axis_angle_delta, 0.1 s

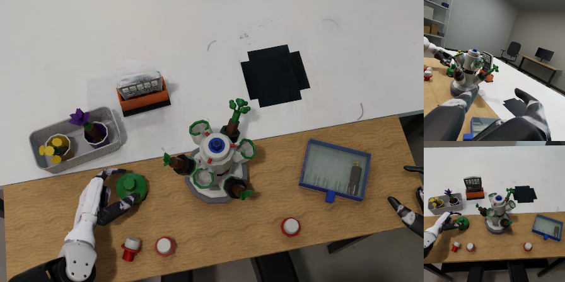R 340 -286 219, 60 80 3, 75 -58 31, 51, tips 1 86 170, 0 153 180, -12 94 122, -29 102 125, -46 105 121. L 457 196 64, 29 -82 -50, 95 32 3, 46, tips -3 98 159, -3 167 162, 11 110 106, 31 106 108, 49 108 108. Camera 181 63 1005, 34 -5 -94, -15 -99 0

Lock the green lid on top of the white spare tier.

right position: 0.0 0.0 0.0; gripper: 5.0; thumb: 0.0 0.0 0.0
left position: 0.0 -0.1 -0.5; rotation: 0.75 0.56 0.35 0.8; gripper: 4.2; thumb: 0.0 0.0 0.0; index: 0.0 0.0 0.0; ring: 0.0 0.0 0.0
